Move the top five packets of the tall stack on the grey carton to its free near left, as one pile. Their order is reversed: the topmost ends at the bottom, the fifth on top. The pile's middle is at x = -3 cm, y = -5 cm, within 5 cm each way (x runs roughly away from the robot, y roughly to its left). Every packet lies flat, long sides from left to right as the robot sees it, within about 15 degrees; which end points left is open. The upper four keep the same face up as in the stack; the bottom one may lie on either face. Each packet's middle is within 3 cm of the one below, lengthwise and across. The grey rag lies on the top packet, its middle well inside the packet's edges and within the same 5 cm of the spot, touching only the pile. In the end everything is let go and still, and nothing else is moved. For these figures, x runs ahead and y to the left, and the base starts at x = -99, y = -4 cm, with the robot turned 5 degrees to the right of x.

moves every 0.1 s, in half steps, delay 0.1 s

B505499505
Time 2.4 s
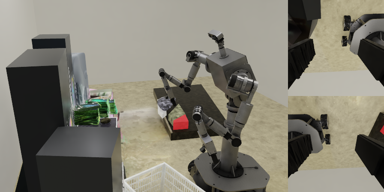C520 R569722811537593506488499599072e598688821 L605720589539592505488499599072e633690589 E500536

B510499508
B515498510
B518498511
B518497512
B518497512
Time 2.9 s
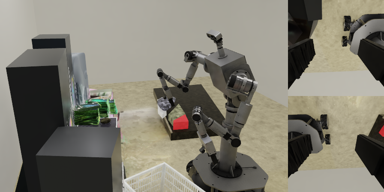C520 R563722808537593507485499599072e593688820 L603720587539592506486499599072e632690588 E500536

B518497513
B519497513
B519497513
B519497513
B519497512
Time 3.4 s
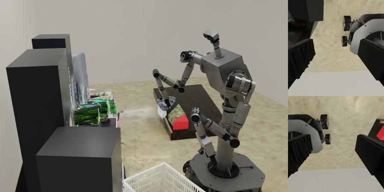C520 R553722804537593508482499598072e583688816 L601720585539592508482499598072e629690586 E500536

B518497512
B518497512
B518497513
B519497513
B519497513
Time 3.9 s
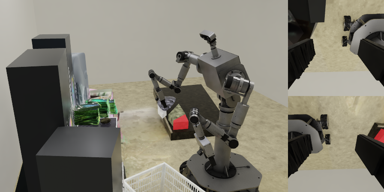C520 R545722800537593509479499598072e574688814 L599720582538592509480499598072e627690585 E500536

B519497513
B519497512
B518497512
B518497512
B518497513
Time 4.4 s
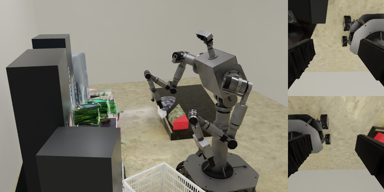C520 R536722796536593510476499597072e565688810 L597720580538592510477499597072e625690583 E500536

B518498513
B519498513
B519498513
B519497512
B519497512
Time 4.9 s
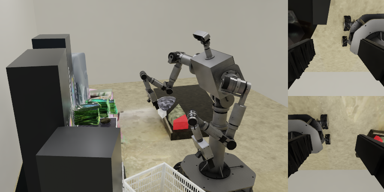C520 R528722791536593511473499596072e556688806 L595720577538592511473499596072e623690581 E500536

B518498512
B518498513
B518498513
B519498513
B519498513
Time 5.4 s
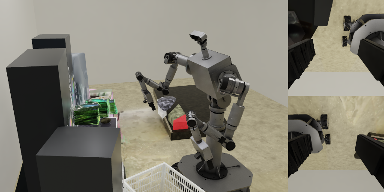C520 R518722786536593512470499595072e546688802 L593720574537592512470499595072e621690579 E500536

B519498512
B519498512
B519498512
B518498513
B518498513
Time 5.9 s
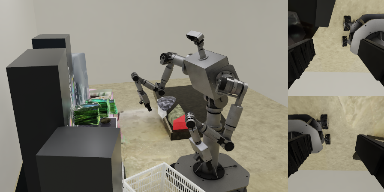C520 R511722781535593513467499594072e538688798 L591720572537592513468499595072e619690577 E500536

B518499513
B519499513
B519499512
B519498512
B519498513
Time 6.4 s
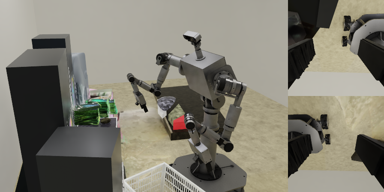C520 R502722776535593514464499593072e529688793 L589720569537592515465499594072e617690575 E500536

B519498513
B519498512
B519498512
B518498512
B518499513
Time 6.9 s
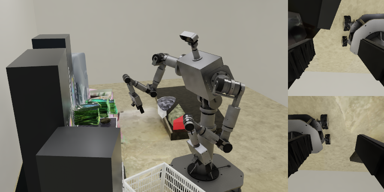C520 R494722770534593515461499592072e520688788 L587720566536592516462499592072e615690573 E500536

B518499513
B519499513
B519498512
B519498512
B519498513
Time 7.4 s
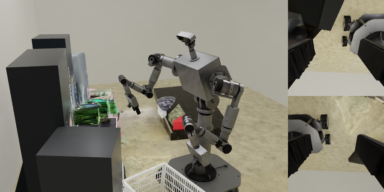C520 R486722764534593516459499591072e512688783 L586720563536592517459499591072e613690571 E500536

B514499509
B509499506
hold
hold
hold
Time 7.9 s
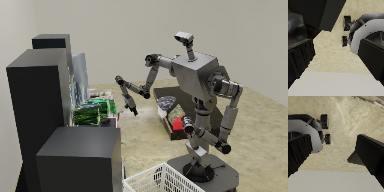C520 R482722761534593517457499590072e506688779 L585720561535592517457499590072e612690570 E500536

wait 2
R484480478497496505500
R471462456495494509500
R453444438492490516500
R440430429486488522500
R431424429485486526500
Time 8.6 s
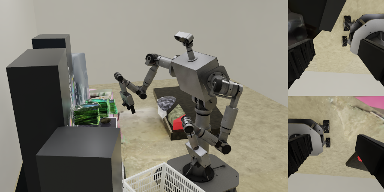C520 R473710749522597513451500587072e496685772 L585720561535592517457499590072e612690570 E500536

R427424431484486528500e421466462
R423426440480488530500e427464476
R420428450477486531500
R417430455474486534500
R414432463471488535500
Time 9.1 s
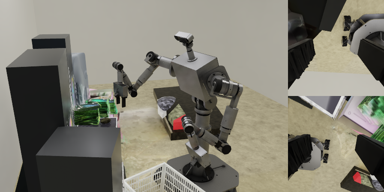C520 R452691733493600494440500580072e480678765 L585720561535592518457499590072e612690570 E500536

R411438472470488536492
R410442479467488539493e489492548
R410450487465488538491e509504565
R407458497464488535492
R405466501461490536488
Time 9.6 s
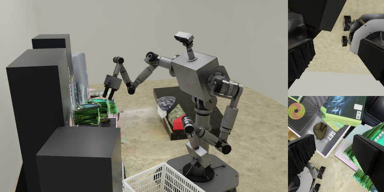C520 R426674727461583460430501571059e480677772 L586720561535592518457499590072e612690570 E500536

R406476503459492535489
R406488508458492534482
R404494507456492534484e565528504
R404506503457492532473e547520488
R402514502455492531476
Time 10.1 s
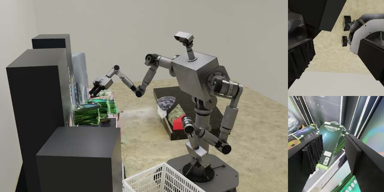C520 R398670728442541429423500563019e493684775 L585720561535592518457499590072e612690570 E500536

R422520498463494524482
R438520493471496517486
R467510494485498508500
R494502499
hold
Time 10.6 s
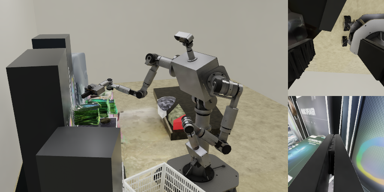C520 R385674727441518421420502560000e494685769 L585720561535592518457499590072e612690570 E500536

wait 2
R502504479501498503500
R503508459501494503500
R507520468
R510532485
R509532491
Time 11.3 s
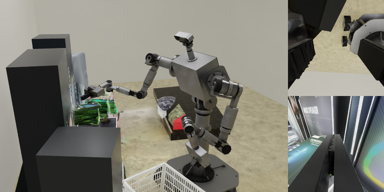C520 R386678721443517420419501558000e496685766 L585720561535592518457499590072e612690570 E500536

R509526491
R509516491
R508508493
R505504496
hold
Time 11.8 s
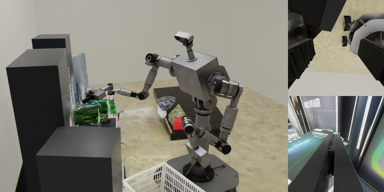C520 R388682719443517420419502558000e498686765 L585720561535592518457499590072e612690570 E500536

hold
hold
R500500500502500501540
R500500500502500501540
R500500500500500500540
R500500500500500500530
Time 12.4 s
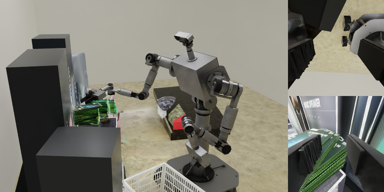C520 R388681719443517420419501558058e499686765 L585720561535592518457499590072e612690570 E500536

R500500500500500500512
hold
hold
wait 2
R505476498503510504500
R509454496507520508500
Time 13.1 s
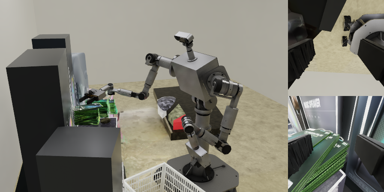C520 R388679720440517422421499561070e503687762 L585720561535592518457499590072e612690570 E500536

R527456487519532516494
R539464482527544523494
R551476475533544524493
R555484472539542520494
R558486471543536517493e611476438
